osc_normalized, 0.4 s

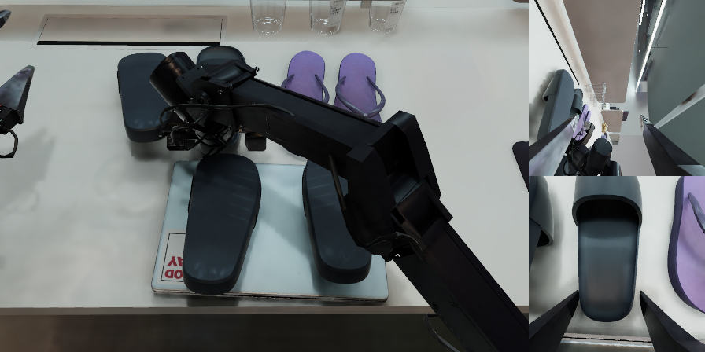R 469 79 23, 54 -1 -84, -1 -100 0, 87. L 438 333 236, 93 -38 -1, 1 0 100, 88. Camera -119 12 674, 62 -1 -79, 0 -100 1

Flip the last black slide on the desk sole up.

[0.010, 0.000, -0.040, 0.002, -0.005, -0.005, -0.07, 0.000, 0.000, 0.000, 0.000, 0.000, 0.000, -1.00]
